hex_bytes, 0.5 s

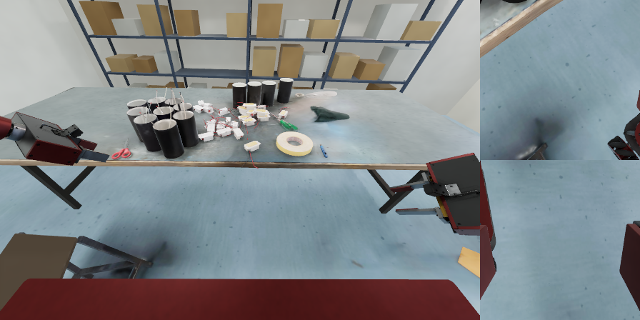R 427 366 251, -54 76 36, 23 -28 93, 56. L -426 308 378, 32 78 54, 79 9 -60, 69. Base. Head 0 42. Camera 548, 0 67 74, 100 -1 0

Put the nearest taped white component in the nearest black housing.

C219106E488C81A7C7651D71BE674F5F3608A36452800800800800800
